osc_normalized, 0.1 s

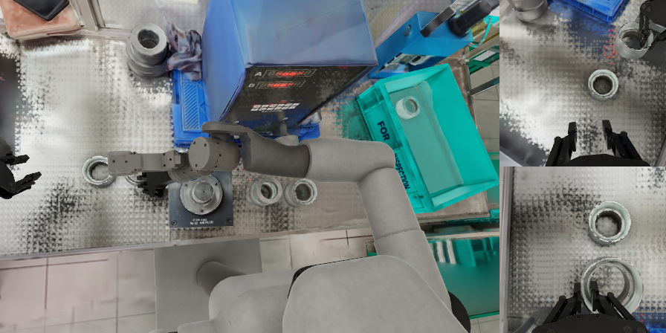R 303 244 89, -3 54 -84, 100 4 -1, 11. L 328 449 160, 36 -54 -76, -83 -55 0, 34. Camera 172 203 866, 19 -27 -94, -9 -96 25

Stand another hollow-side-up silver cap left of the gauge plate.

[0.008, 0.018, -0.084, -0.019, -0.011, -0.002, 1.00, 0.000, 0.000, 0.000, 0.000, 0.000, 0.000, 0.05]
